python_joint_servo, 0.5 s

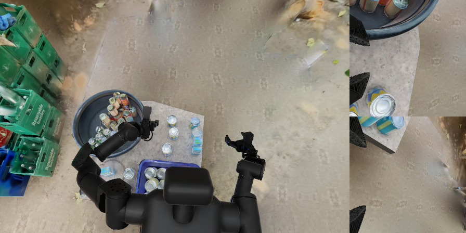R joints 8 -7 -18 -116 11 47 41, 475 -334 184, 77 22 -60, 26 -96 -1, 95. L joints -39 52 -55 -103 98 34 54, 515 218 178, 56 -1 -83, -1 -100 1, 48. Camera 53 41 1378, 39 2 -92, 8 -100 2
right.servo_j([0.141, -0.130, -0.316, -2.021, 0.196, 0.812, 0.716])
right.gripper.move(0.095)
left.servo_j([-0.674, 0.900, -0.955, -1.797, 1.717, 0.593, 0.941])
left.gripper.move(0.048)

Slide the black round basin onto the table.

left.servo_j([-0.634, 1.027, -0.933, -1.875, 1.721, 0.591, 0.865])
